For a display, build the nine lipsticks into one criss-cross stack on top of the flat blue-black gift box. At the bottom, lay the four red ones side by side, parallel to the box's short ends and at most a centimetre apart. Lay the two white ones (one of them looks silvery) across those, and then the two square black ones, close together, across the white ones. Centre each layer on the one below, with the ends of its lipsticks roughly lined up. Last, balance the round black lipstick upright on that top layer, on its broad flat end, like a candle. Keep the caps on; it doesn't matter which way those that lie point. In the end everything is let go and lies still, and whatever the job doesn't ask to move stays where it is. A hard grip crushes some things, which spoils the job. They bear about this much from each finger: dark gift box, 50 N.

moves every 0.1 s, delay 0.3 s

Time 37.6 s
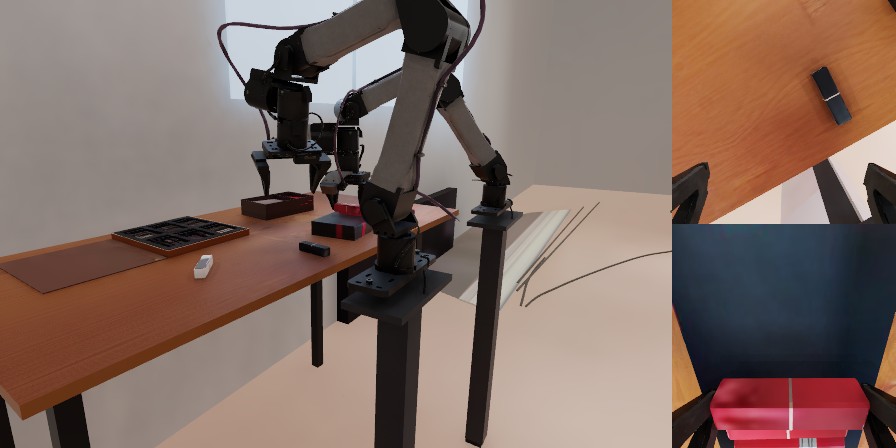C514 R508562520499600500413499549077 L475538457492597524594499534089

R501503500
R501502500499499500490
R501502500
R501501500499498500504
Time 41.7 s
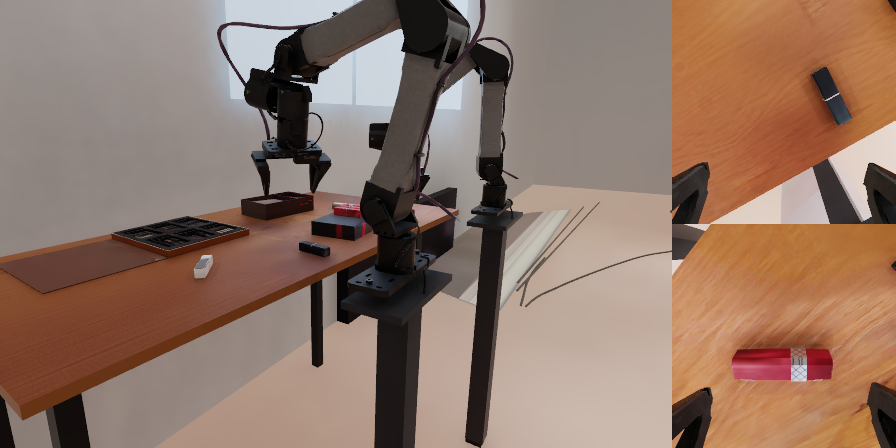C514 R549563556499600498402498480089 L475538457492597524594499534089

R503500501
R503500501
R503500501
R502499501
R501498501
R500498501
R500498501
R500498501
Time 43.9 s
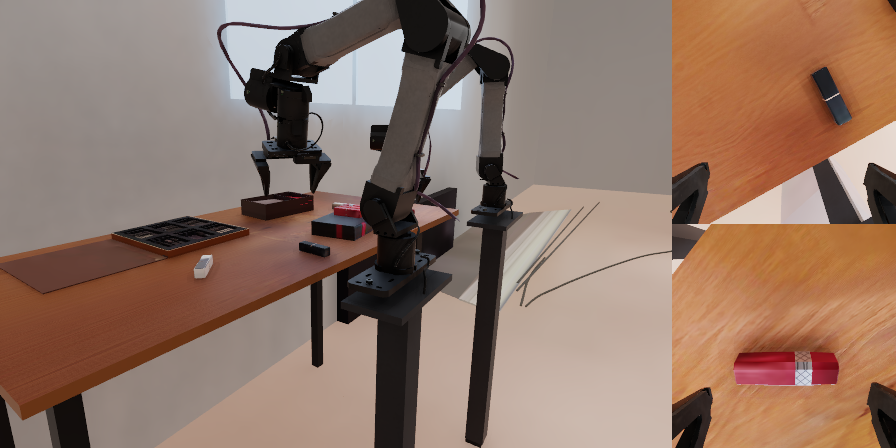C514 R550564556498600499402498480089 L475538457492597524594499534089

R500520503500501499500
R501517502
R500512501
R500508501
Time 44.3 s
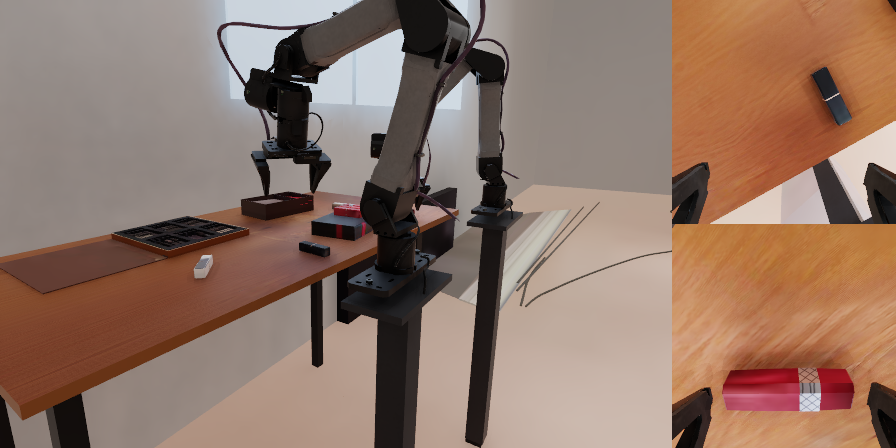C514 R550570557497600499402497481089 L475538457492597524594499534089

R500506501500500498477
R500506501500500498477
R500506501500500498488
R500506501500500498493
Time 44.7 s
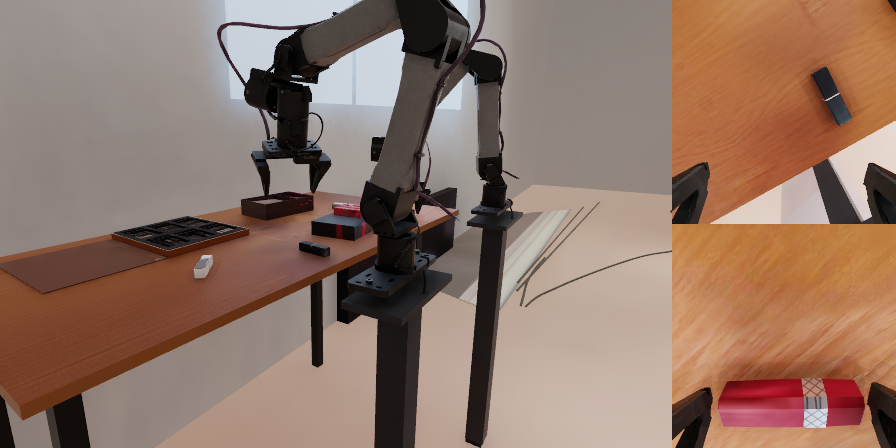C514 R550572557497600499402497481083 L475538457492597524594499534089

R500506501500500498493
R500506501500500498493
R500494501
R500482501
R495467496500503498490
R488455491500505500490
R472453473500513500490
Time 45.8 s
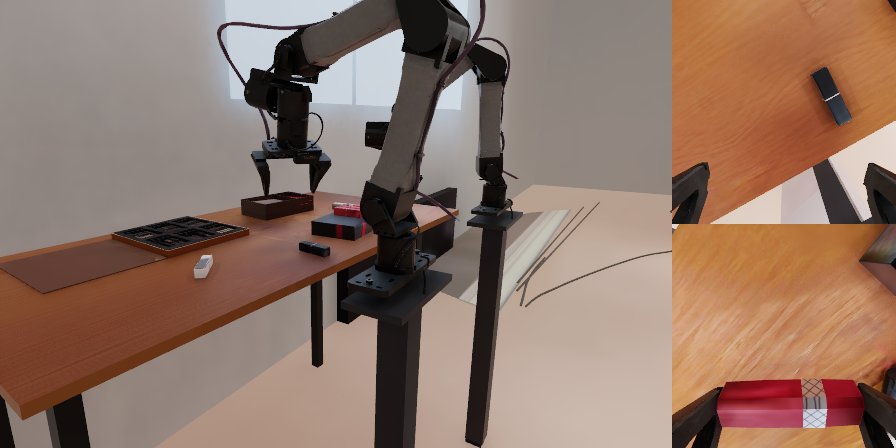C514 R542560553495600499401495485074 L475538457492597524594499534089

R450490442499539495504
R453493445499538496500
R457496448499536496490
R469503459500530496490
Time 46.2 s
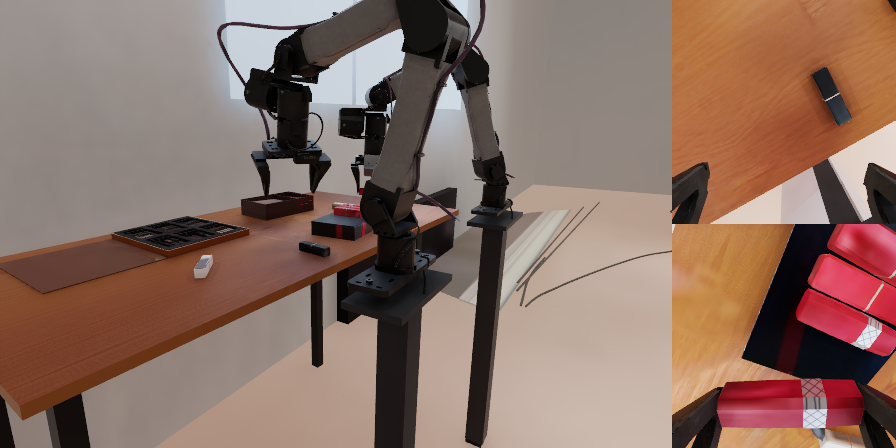C514 R523553534495600499401496509074 L475538457492597524594499534089

R478509469500525496490
R493515483501517495490
R499518492501511496490
R501513497501506498490
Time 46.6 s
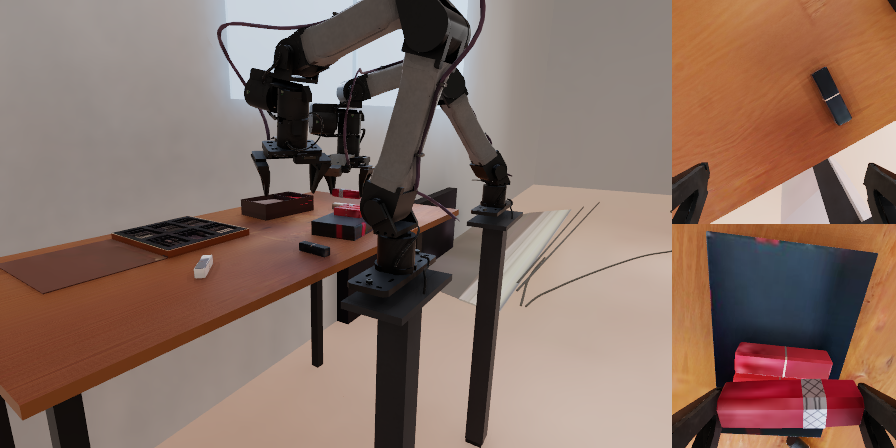C514 R506552517495600499407496538074 L475538457492597524594499534089

R500509497500503499490
R500508497500502499504
R499507496
R499506496500502500490
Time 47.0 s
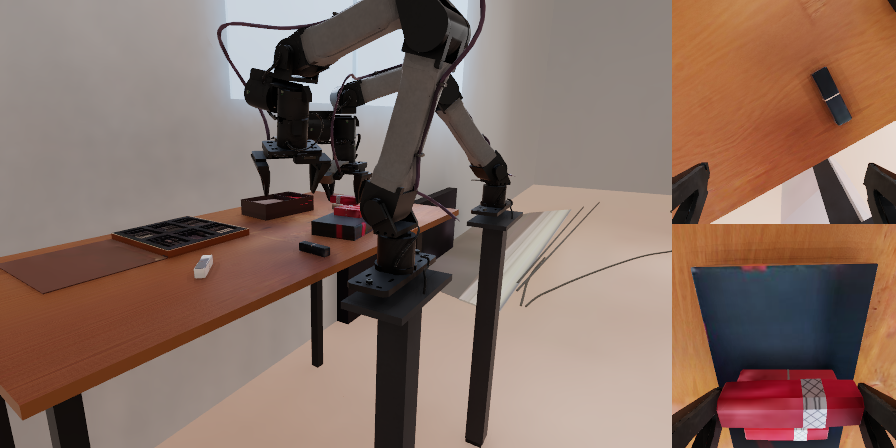C514 R505555515498600499412498547074 L475538457492597524594499534089

R499506496
R499506497
R499506496
R498506496
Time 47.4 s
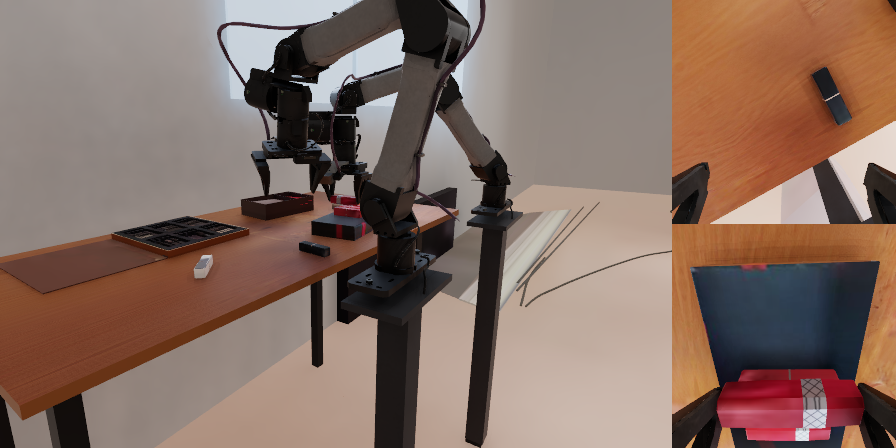C514 R505555515498600500412499548074 L475538457492597524594499534089

R498506496
R498506496
R498506496
R498506496500500500504
R498506496500500500490
R499506497500500500493
R499505497500500500493
R499506497500500500493
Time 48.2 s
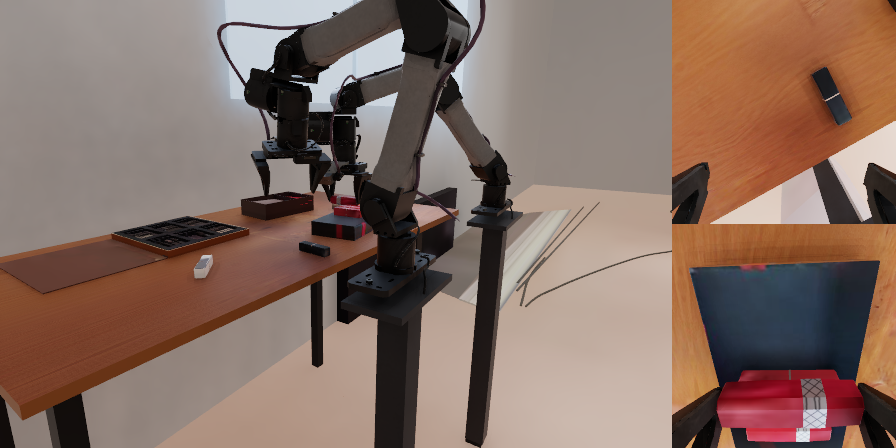C514 R505555515498600500413499548074 L475538457492597524594499534089

R499505497
R499505497
R499505497
R499505497
R499505497
R500505497
R500504497
R500504497
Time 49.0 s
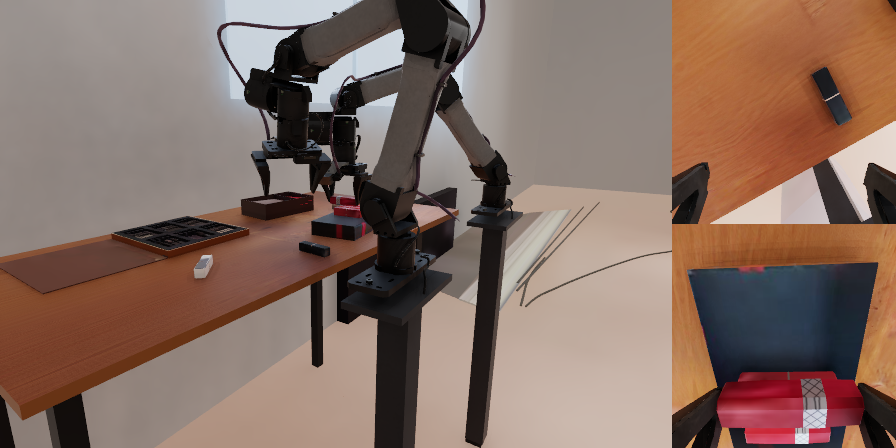C514 R505555515498600499413498548074 L475538457492597524594499534089

R501508495
R501512494
R501516494
R500518495
R499517497
R499516498
R498513499
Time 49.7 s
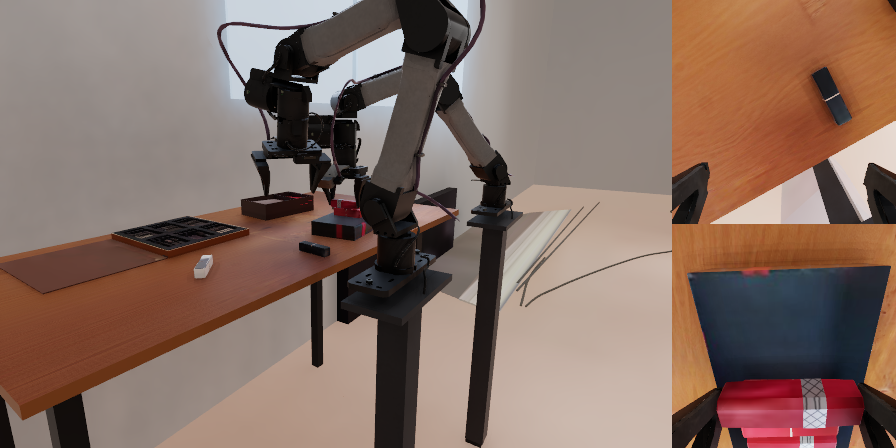C514 R506558514498600500412499548074 L475538457492597524594499534089

R497511501
R497507500
R497506500
R498505500
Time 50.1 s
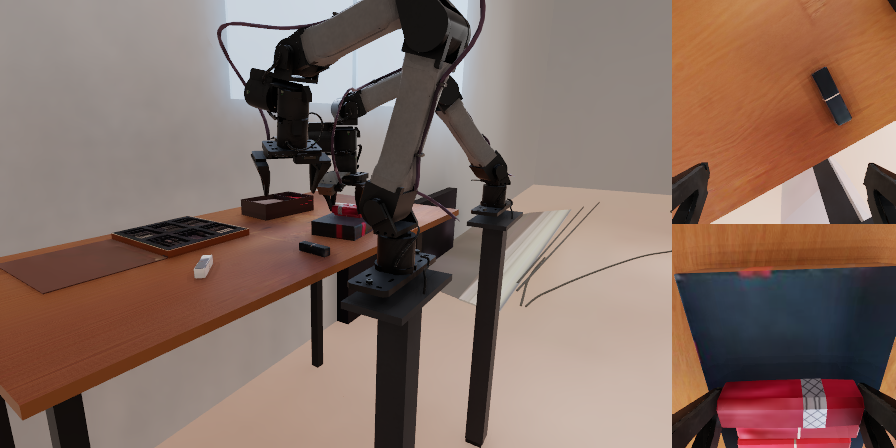C514 R506562514498600500412499548074 L475538457492597524594499534089

R499505501
R499505501
R499504501
R499504501
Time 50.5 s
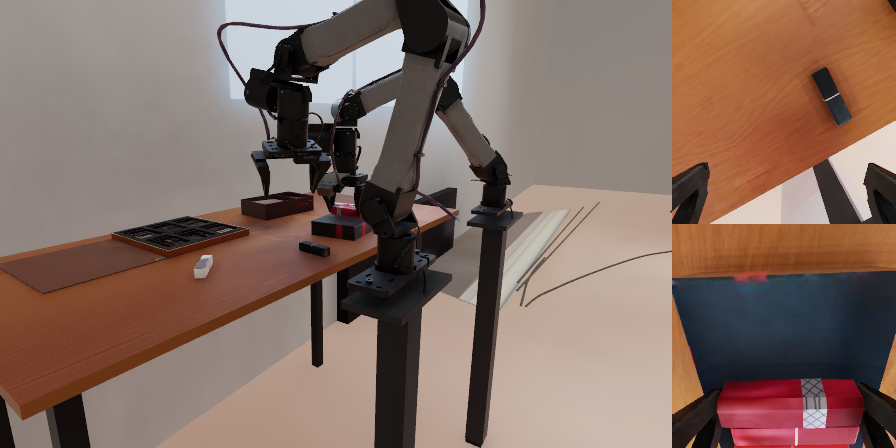C514 R506562514498600499412498548074 L475538457492597524594499534089

R499504501
R499504501
R499504501
R499504501
R499502500
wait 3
R499500501
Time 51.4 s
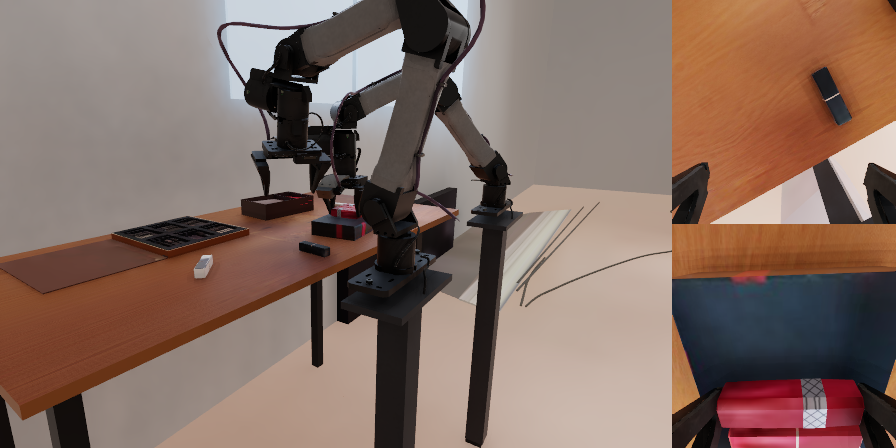C514 R506563514498600500412499548074 L475538457492597524594499534089

R499501500
R499501500500500500516
R500501500500500500516
R500501500500500499511
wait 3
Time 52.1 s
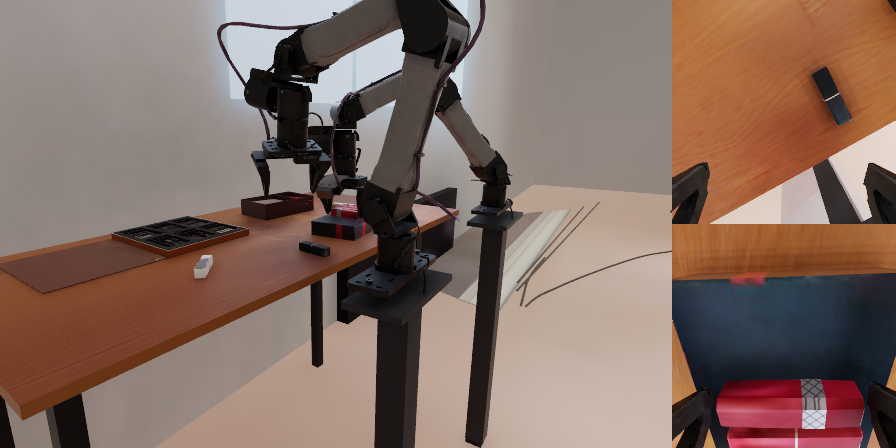C514 R505563514498600499412499548088 L475538457492597524594499534089

R498486500
R497475499
R497463500500501500500
R500458501
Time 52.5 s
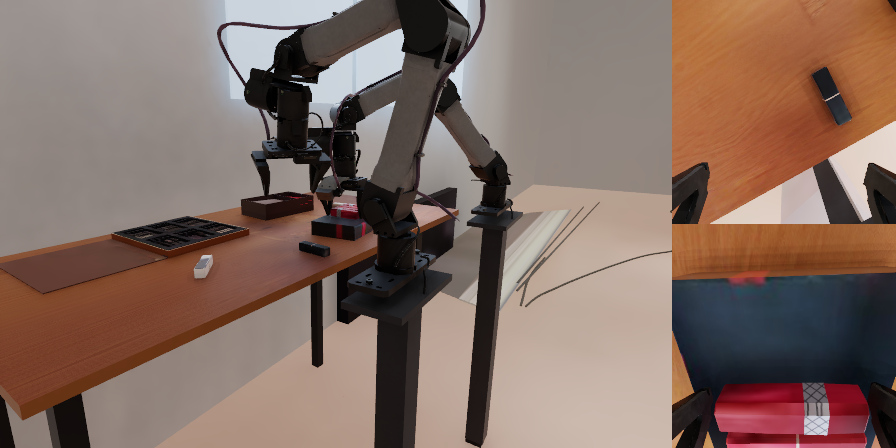C514 R506564514499600500412499548088 L475538457492597524594499534089

R505470519500512498500
R509482536500522497500
R512492557500536496500
R509489569500545499500
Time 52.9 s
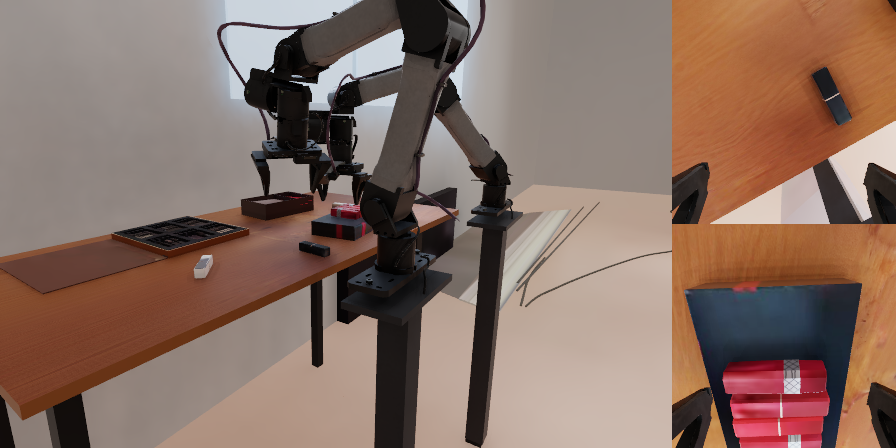C514 R502554513495600499413497549088 L475538457492597524594499534089

R506484571499549502485
R503482568500551504485
R501486566500551505480
R500490566500551505488
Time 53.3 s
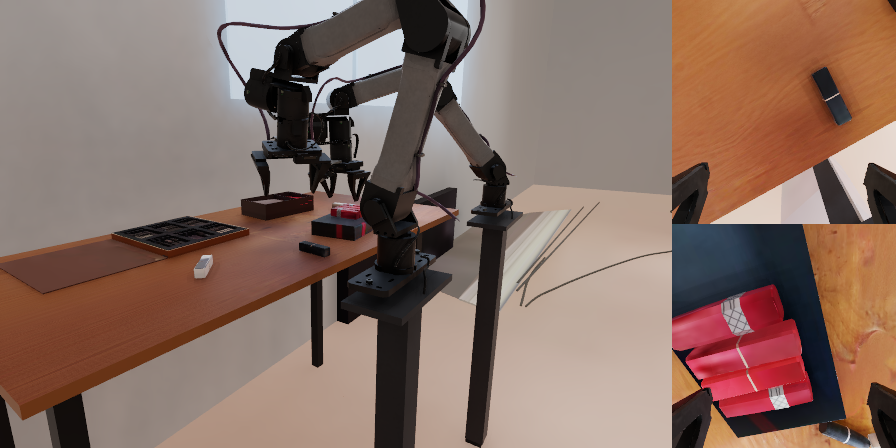C514 R506555531503600501434501575085 L475538457492597524594499534089

R501494566501551505483
R500495567501551505489
R500499561501547504494
R499503555501544503500
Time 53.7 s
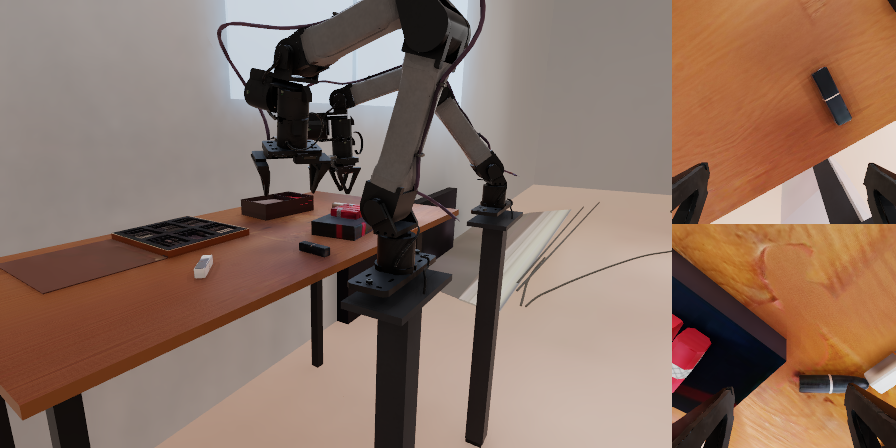C514 R507555554503600501481500598060 L475538457492597524594499534089

R496511541501534503500
R495519529501526503500
R495520515500516502500
R495520506500509502500
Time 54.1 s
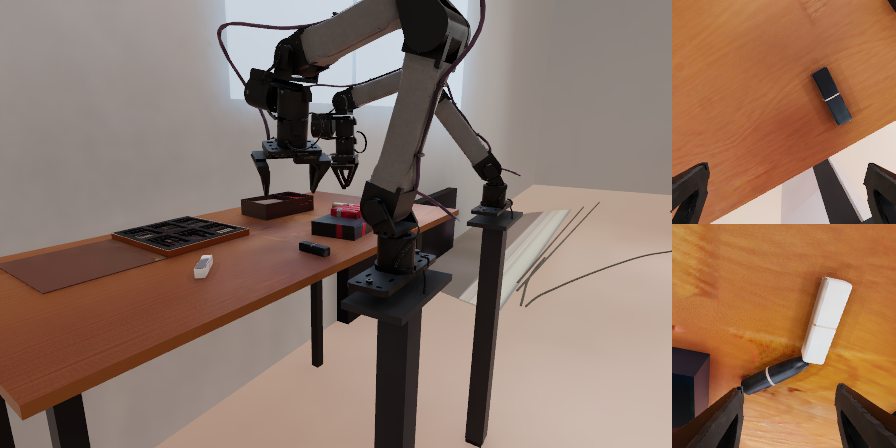C514 R509555574501600501528499596052 L475538457492597524594499534089

R497514501500504502500
R498509500
R498504500
R497501501
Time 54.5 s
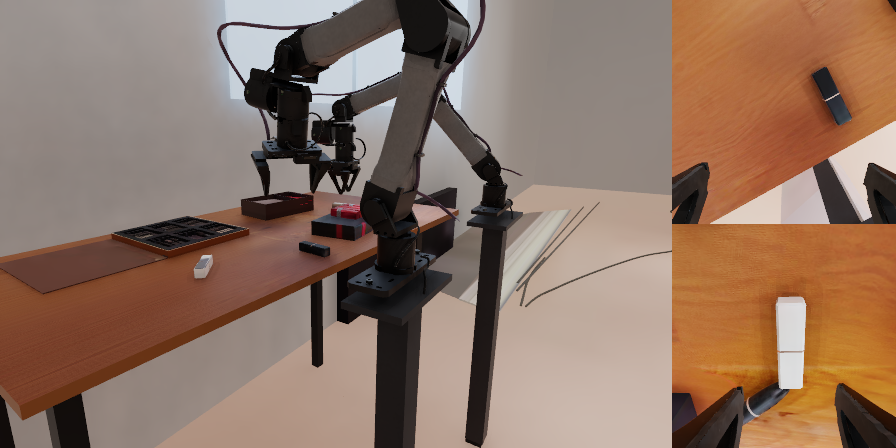C514 R509561579501600501544499590052 L475538457492597524594499534089

hold
hold
hold
R499507501
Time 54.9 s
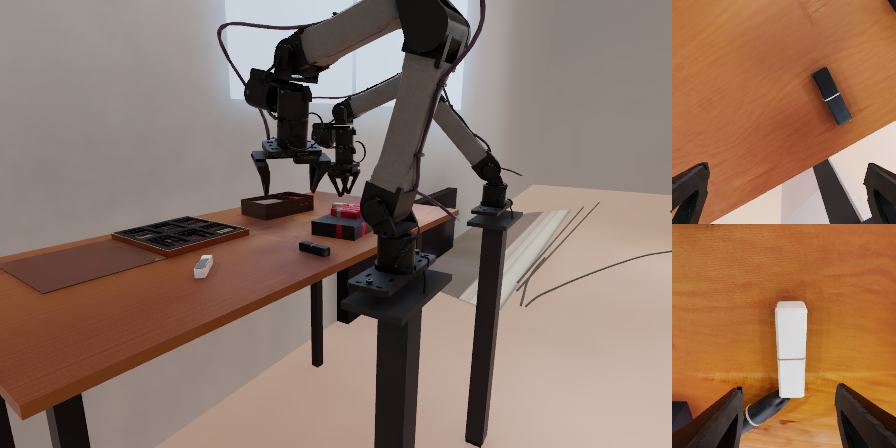C514 R508562579500600502545499589052 L475538457492597524594499534089

R499513502
R499518502
R498522503
R498523502
R498521502
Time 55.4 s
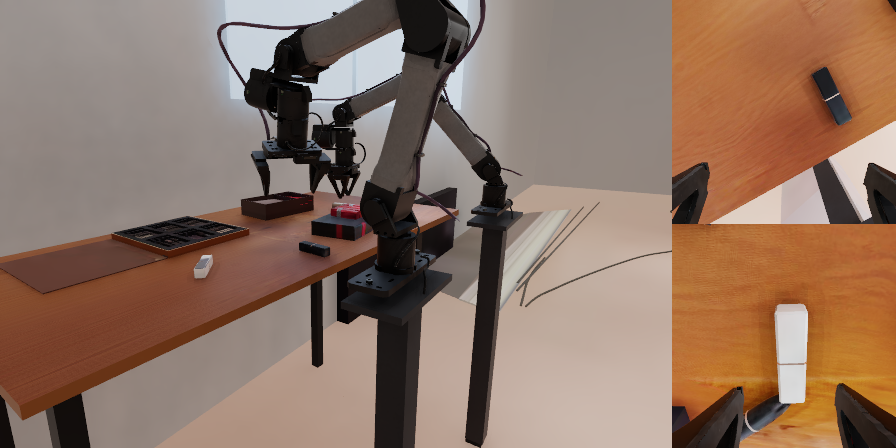C514 R508564579499600502545499589052 L475538457492597524594499534089

R498516502
R498512503
R498507502
R499505502
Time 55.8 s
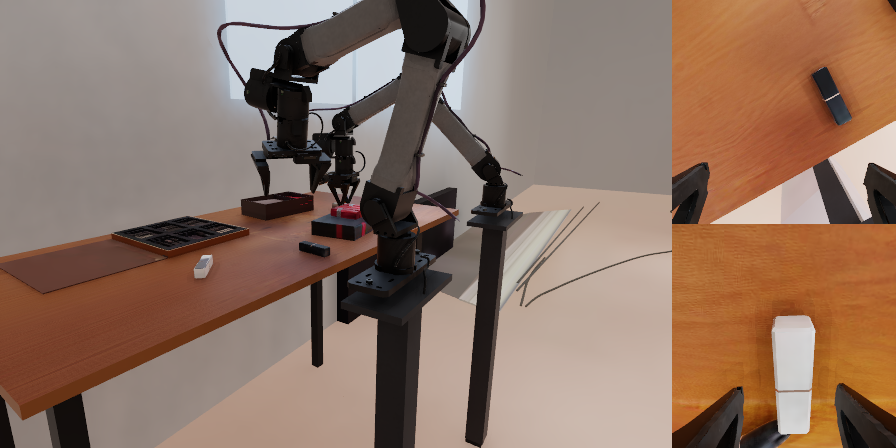C514 R508570579500600501545499589052 L475538457492597524594499534089

R500504502
R501504501
R502504501
R502504501
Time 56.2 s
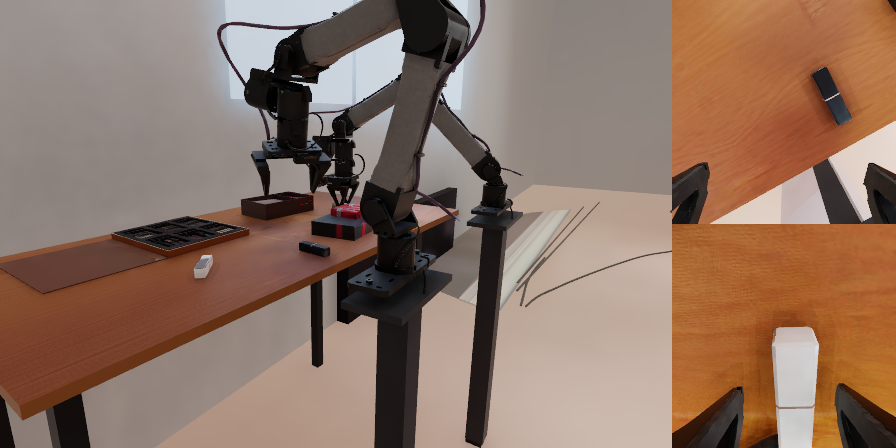C514 R507572580499600502545499589052 L475538457492597524594499534089

R502503501
R502503501
R502503501
R502503501
R502503501
R501503501
R501503501
R501502501
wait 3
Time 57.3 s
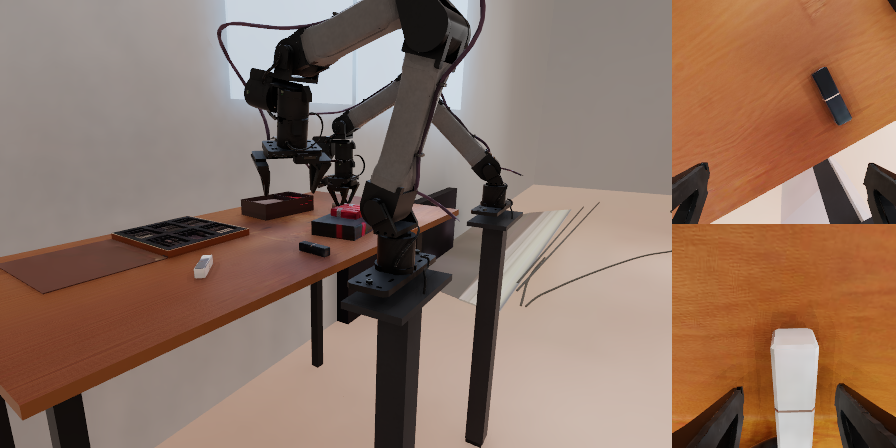C514 R507573580499600502545499589052 L475538457492597524594499534089

R501501501500500500461
R501501501500500500461
R500500500500500500480
R500500500500500500493
R500500500500500500493
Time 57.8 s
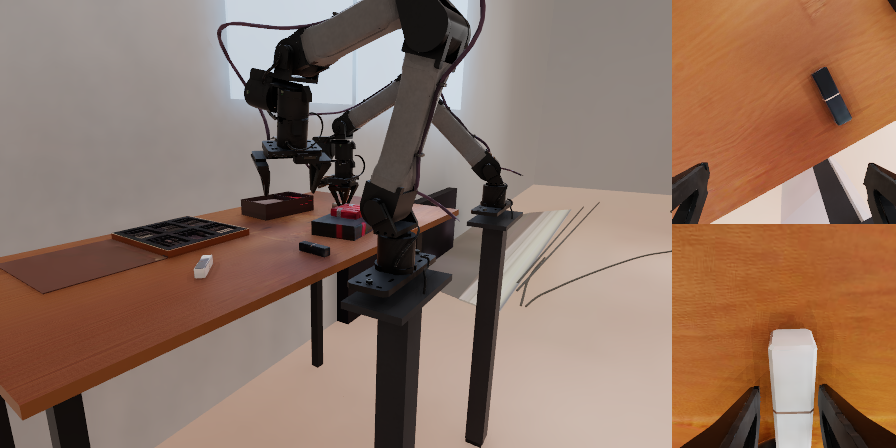C514 R508573580499600502545499589026 L475538457492597524594499534089

R500500500500500500493
R500489500
R500477500
R500461492500493500490
R498446484501486501490
R498441465501472502504
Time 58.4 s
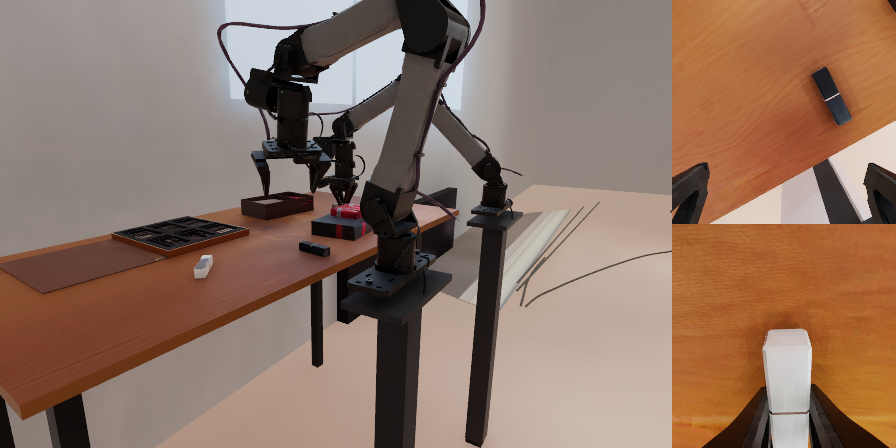C514 R508573580499600502545499589020 L475538457492597524594499534089

R499439448501460502500
R499444435501450503500
R500451432501446503500
R502460435501445503500
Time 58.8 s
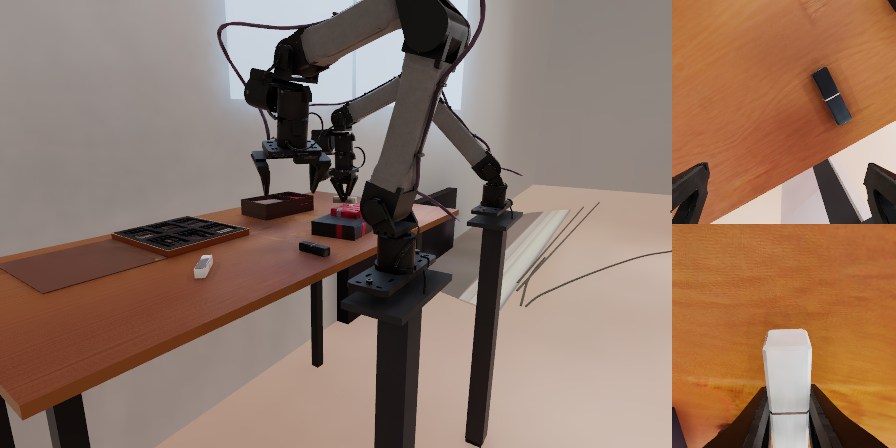C514 R508565576502600501533499594020 L475538457492597524594499534089

R504466438501444502500
R505470438501444502490
R505472438501444502490
R504473442500447503504
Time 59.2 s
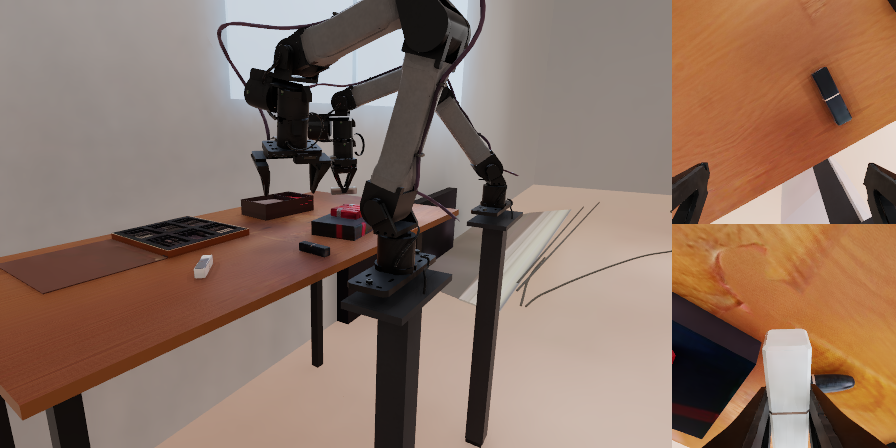C514 R507555555500600501482499598020 L475538457492597524594499534089

R502473447500451504500
R500479459500460505490
R500486468500468504490
R500493482500479503504
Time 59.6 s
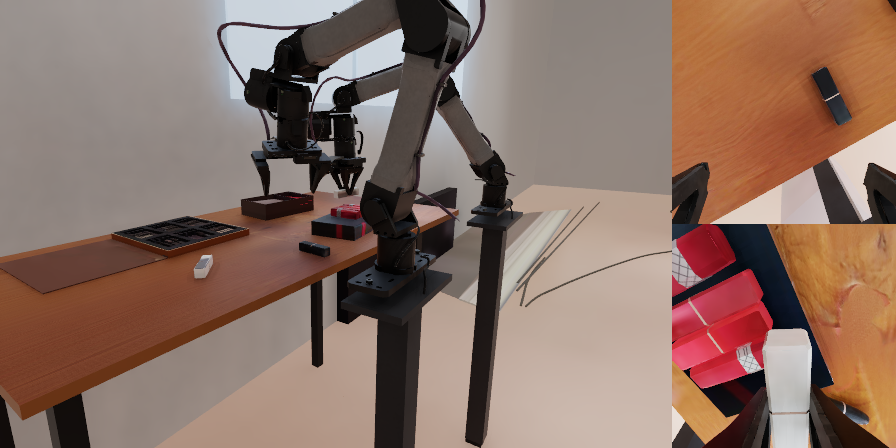C514 R508553535502600500434501575020 L475538457492597524594499534089

R498499491500488503500
R498498496500493503490
R499497497500496503490
R499494497500497503504
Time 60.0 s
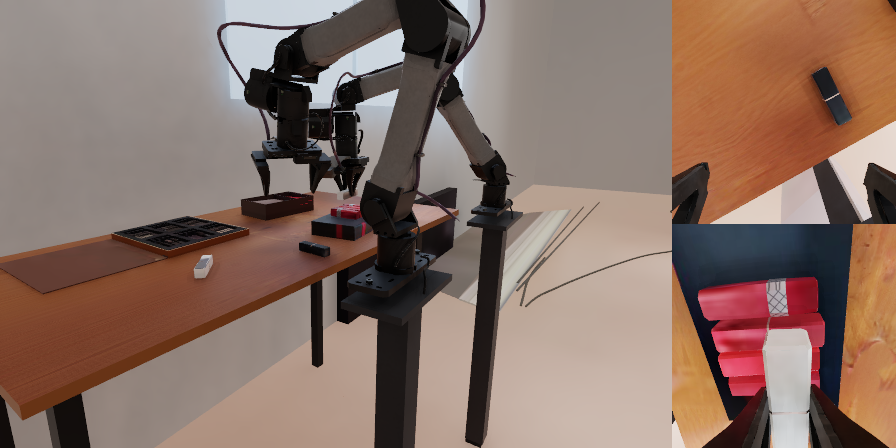C514 R508553526501600500415501553020 L475538457492597524594499534089

R499493497500497502500
R499491497500497502490
R500491497500497502490
R500491497500498502504
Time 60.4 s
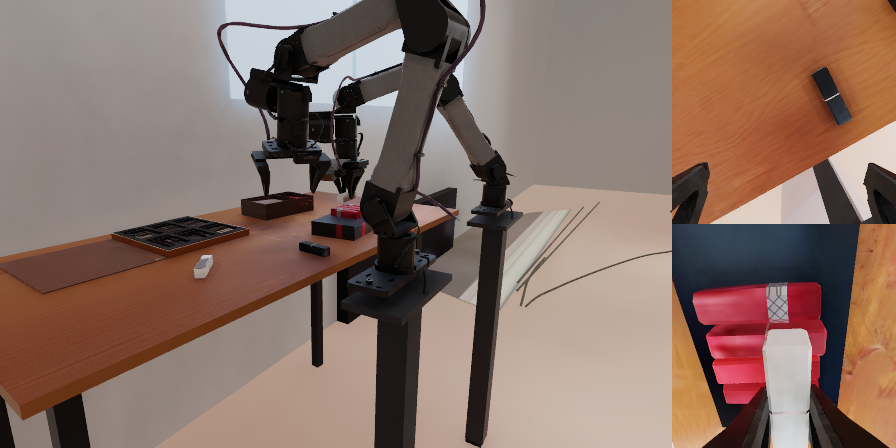C514 R508555526500600500414500551020 L475538457492597524594499534089

R500491497500498502500
R500491497500498502490
R500491497500498502490
R500491497500498502504
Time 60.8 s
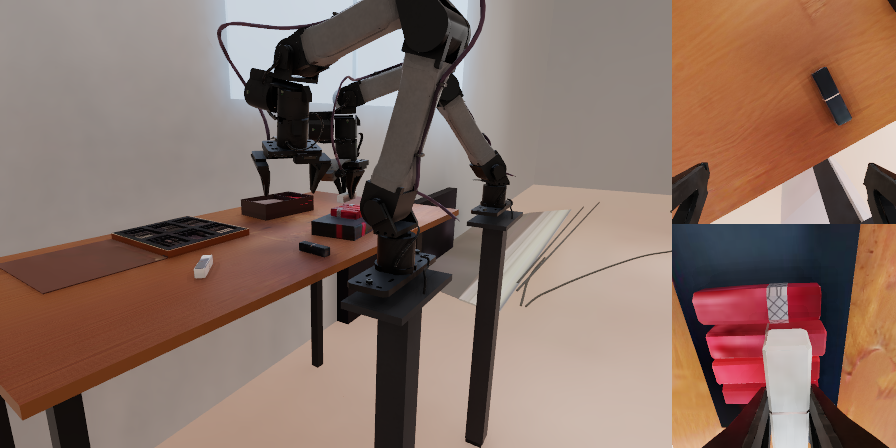C514 R508555526500600500414500550020 L475538457492597524594499534089

R500491497500498502500
R500491497500498502490
R500491497
R500491498500498502504
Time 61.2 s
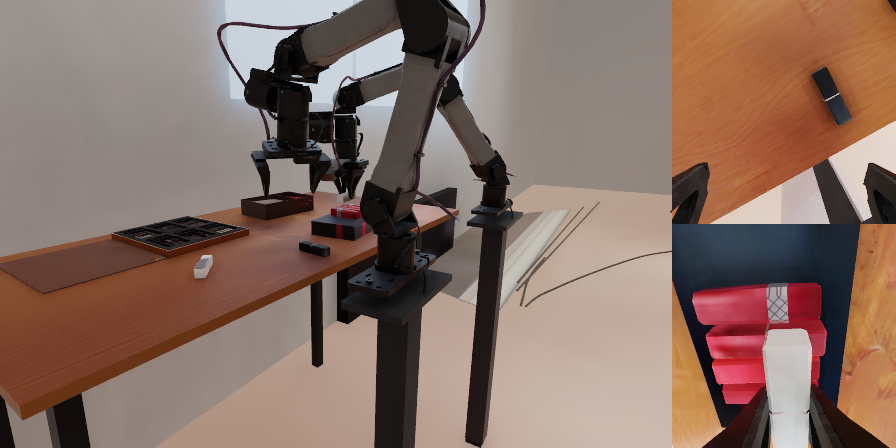C514 R508555526500600500414500550020 L475538457492597524594499534089

R500492499
R500493500500500501490
R500496500
R500497500500500500504
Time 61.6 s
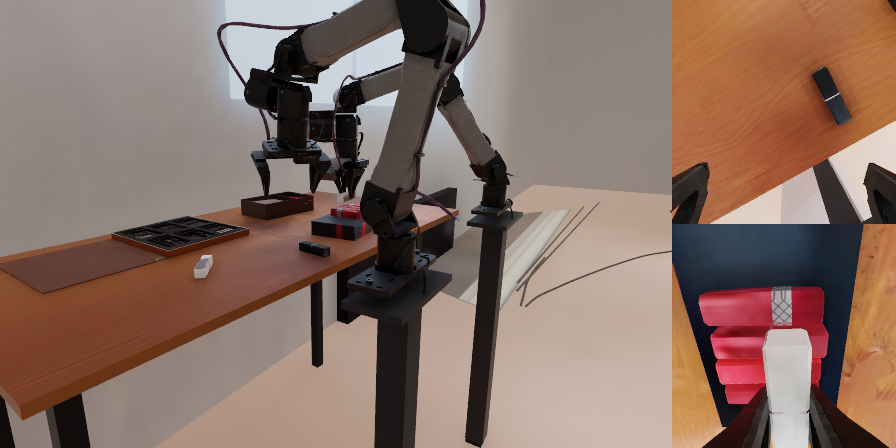C514 R508554525499600500413499549020 L475538457492597524594499534089

R500497500
R500497500500500500490
R500497500
R500497500500500500504
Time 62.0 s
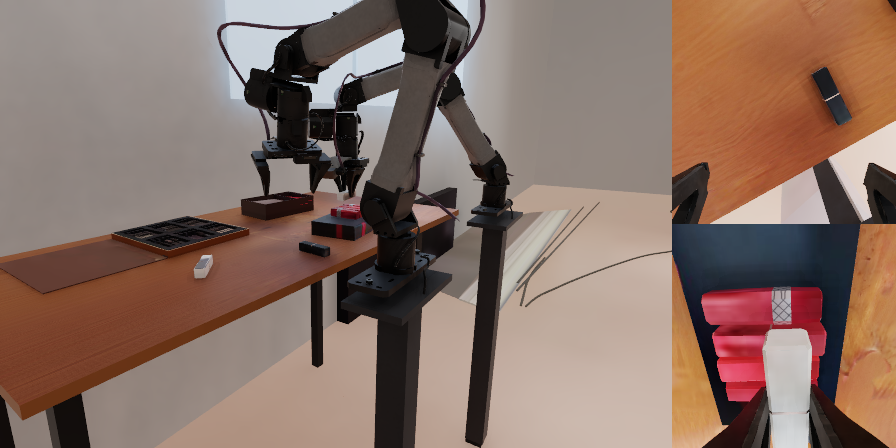C514 R508553525499600500413499548020 L475538457492597524594499534089

R500497500
R499497500500500501490
R499497500
R499497500500500501504
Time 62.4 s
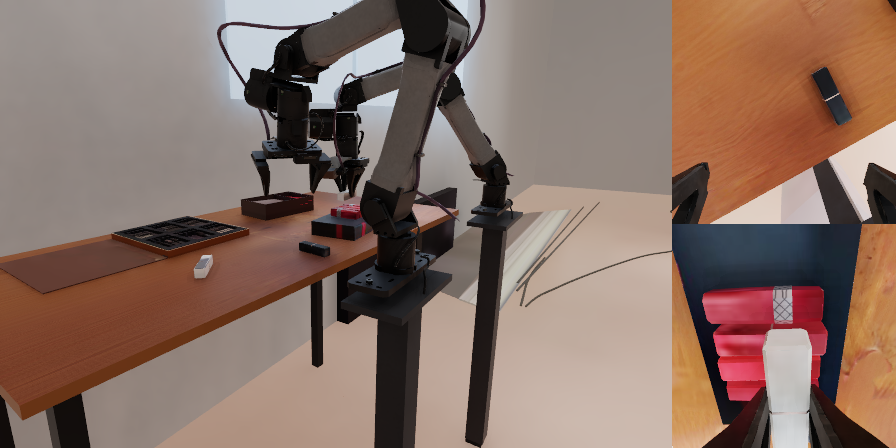C514 R508553525499600500413499548020 L475538457492597524594499534089

R498500499
R498504498500501501490
R497507497
R497511497500501501504
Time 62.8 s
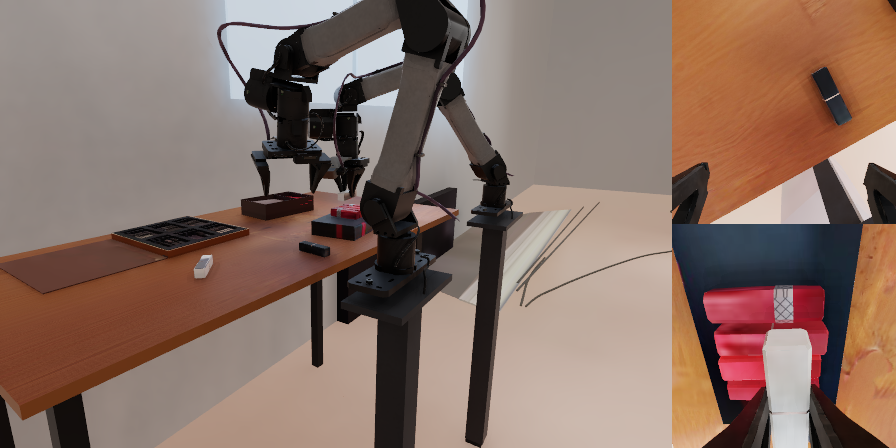C514 R508553525499600500412499548020 L475538457492597524594499534089

R498514497
R499516498501501500490
R499515499
R498514500500502500504
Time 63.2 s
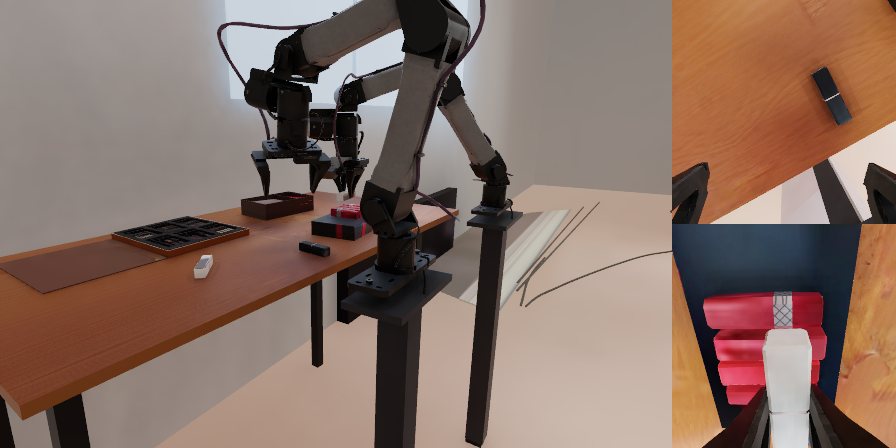C514 R507554525498600499412498548020 L475538457492597524594499534089

R499512501
R499511501500502499490
R500510501
R500510502501502498504
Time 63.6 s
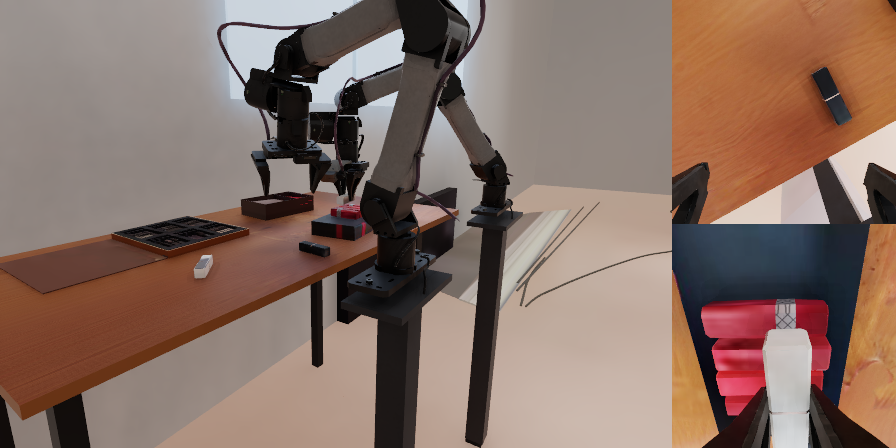C514 R507555524497600499412498547020 L475538457492597524594499534089

R500510502
R500510501500502498490
R500510501
R500510501500502498504
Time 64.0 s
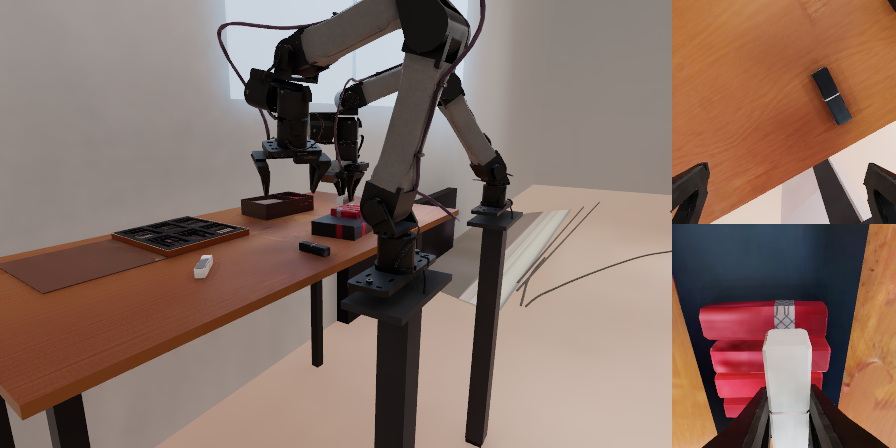C514 R507556524497600499412498547020 L475538457492597524594499534089

R500510501
R500510502501502499490
R500510502
R500510502501502498504
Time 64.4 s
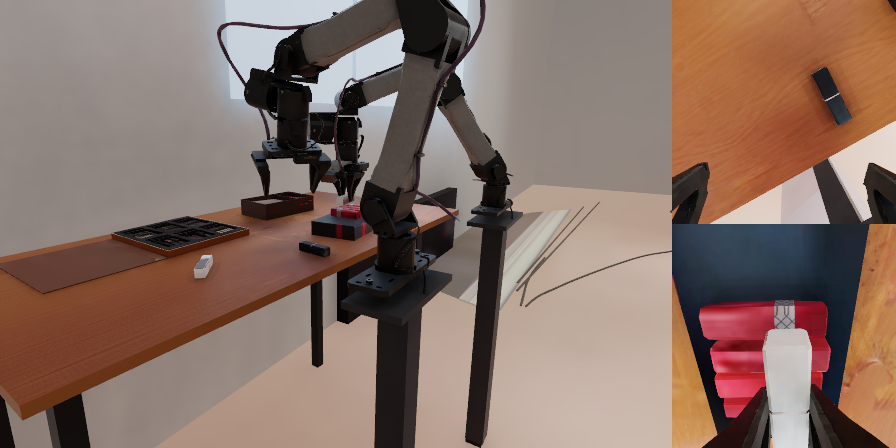C514 R507556524497600499412498547020 L475538457492597524594499534089

R501510501
R501510501500502498490
R501510501
R501510501500502498504
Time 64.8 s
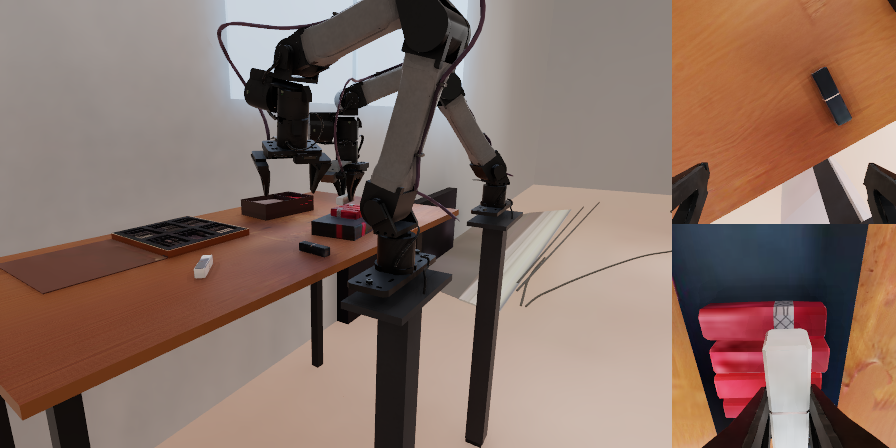C514 R507556524497600499412498547020 L475538457492597524594499534089

R501510501
R501510502501502498490
R501509502
R501509502501502498504
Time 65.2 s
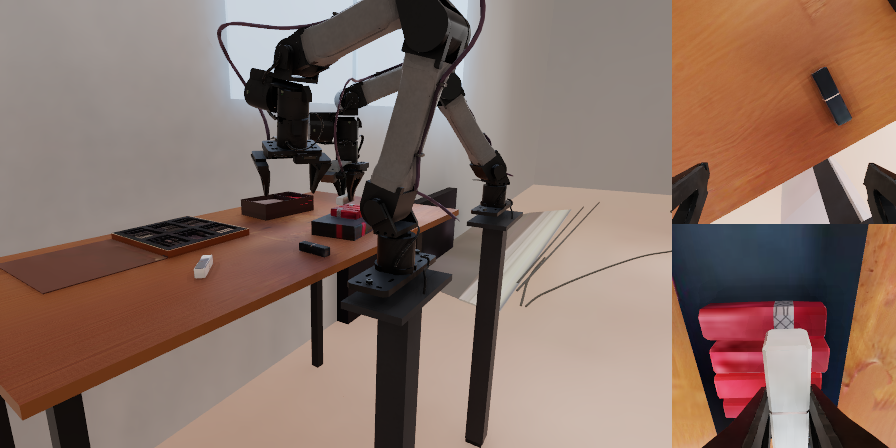C514 R507556524497600499412498547020 L475538457492597524594499534089

R501509501
R501509501
R501509501500501498490
R501509501
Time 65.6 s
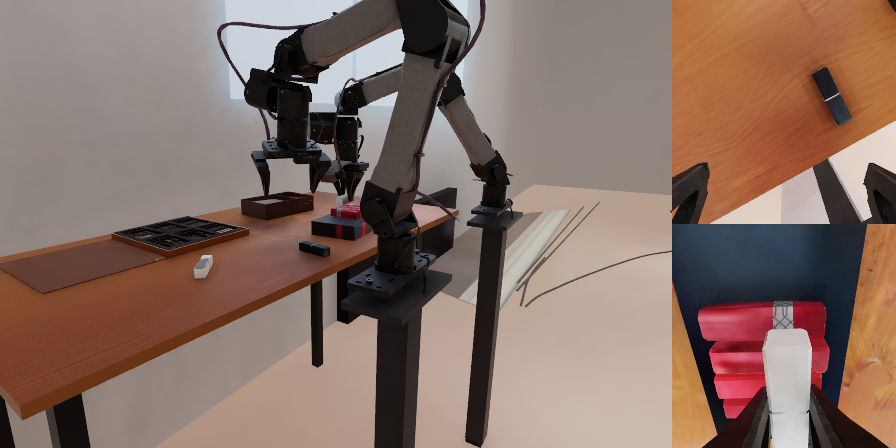C514 R507556524497600499412498548020 L475538457492597524594499534089

R501509501500501498504
R501509501
R501509501501501498490
R501509502
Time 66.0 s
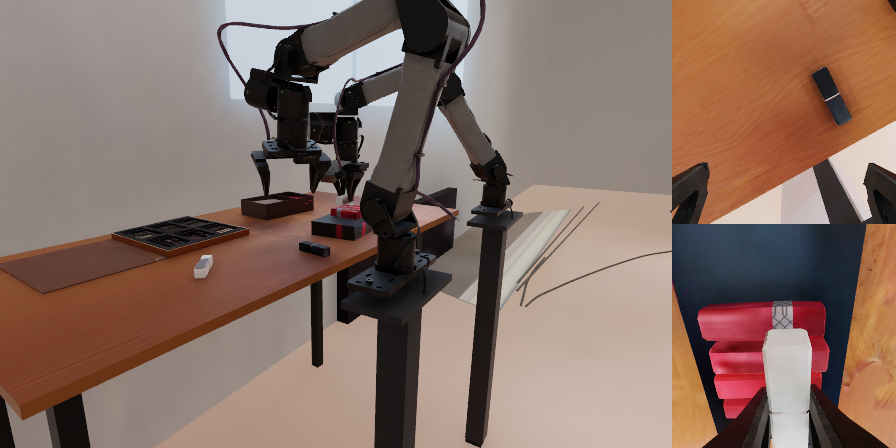C514 R507556524497600499412497548020 L475538457492597524594499534089

R501509502501501498504
R501510502
R501511502
R501511502501501498490
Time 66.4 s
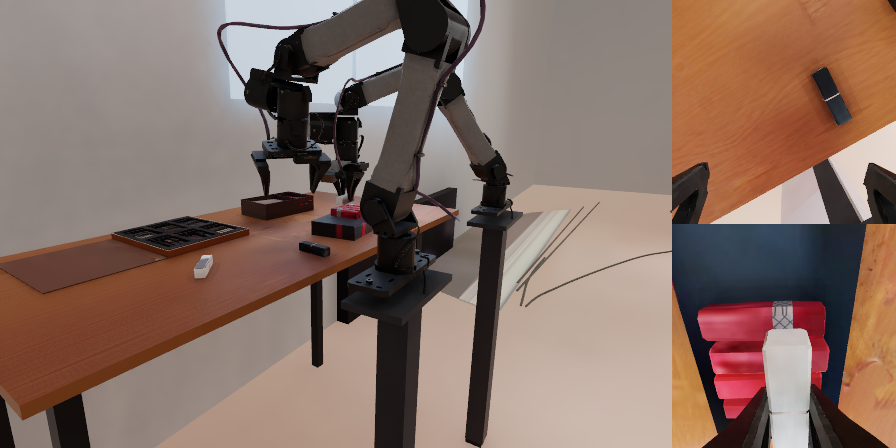C514 R507556524497600499412497548020 L475538457492597524594499534089

R501511502
R501511502501501498504
R501510502
R501510502500501498490
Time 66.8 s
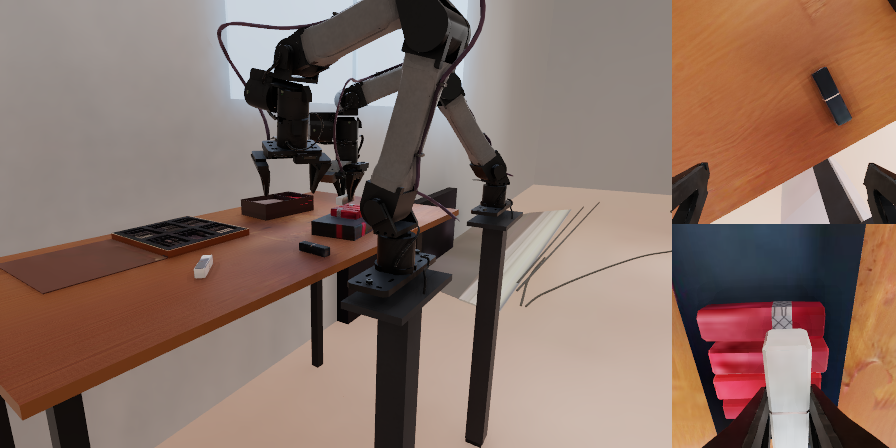C514 R507556524497600499412497548020 L475538457492597524594499534089

R502510502
R502511502500501497504
R501510502
R501509502
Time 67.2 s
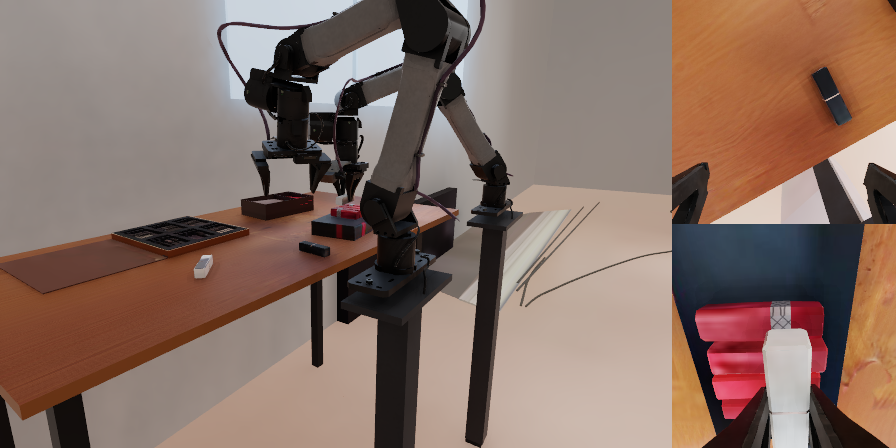C514 R507556524496600500412497548020 L475538457492597524594499534089

R501509502501501498490
R501509502
R501509502501501498504
R501509502
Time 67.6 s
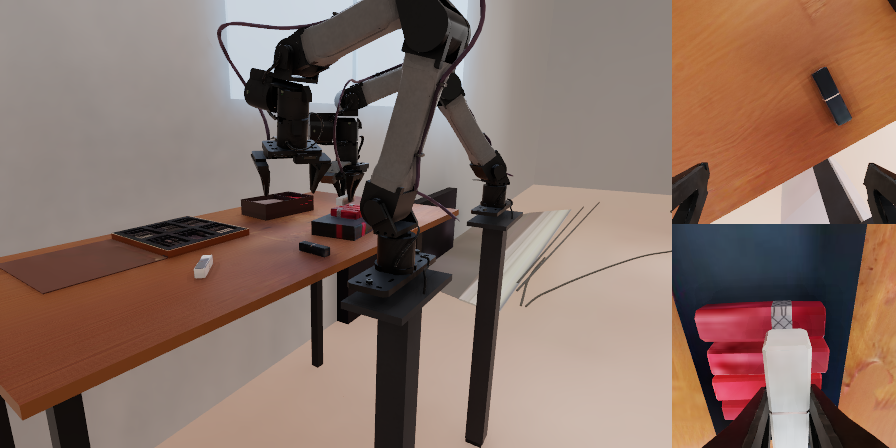C514 R507556524497600500412497548020 L475538457492597524594499534089

R501509502
R501509501500501498490
R501509502
R501508502500501498504
